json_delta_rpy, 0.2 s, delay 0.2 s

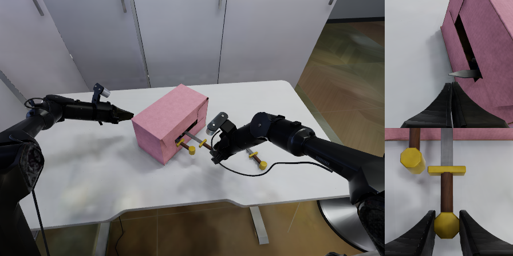R 338 -110 84, 34 39 -85, 73 -68 -2, 22. L 494 180 105, 34 -77 -55, -78 -55 29, 0. Camera -15 -10 607, 65 -5 -76, -7 -100 0

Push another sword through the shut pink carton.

{"right": {"position": {"x": 4.1, "y": 4.3, "z": -0.6}, "grip": 0.00}}
